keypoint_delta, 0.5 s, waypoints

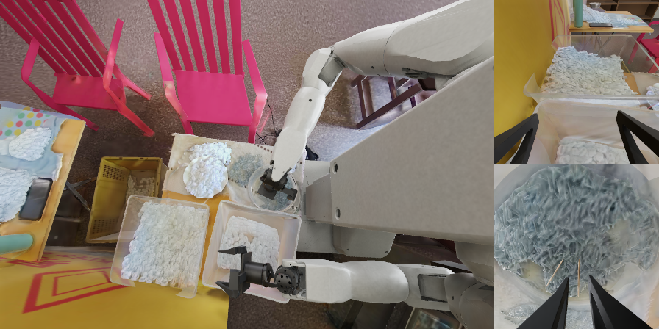R 90 846 113, 1 100 -1, -44 -1 -90, 23. L -83 694 -159, -93 36 6, 6 -1 100, 89. Camera 875, 0 97 25, 100 0 0

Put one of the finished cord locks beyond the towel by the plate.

R515449520503499504498499496 L500500500
